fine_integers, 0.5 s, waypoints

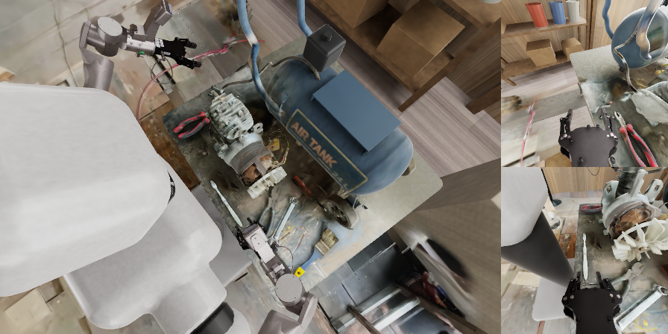R 138 -104 50, 4 81 -59, 99 -9 -6, 37. L 360 428 156, 75 -35 -57, -41 -91 2, 70. Camera 128 -148 896, 17 21 -96, 77 -63 0
13770,-10380,5038,-17432,-15525,-8331,3675,36045,42843,15622,25532,-5260,13333,7020

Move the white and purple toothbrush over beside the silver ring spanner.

13392,-5823,1621,-17435,-15546,-8328,3106,36045,42843,15622,25532,-5260,13333,7020
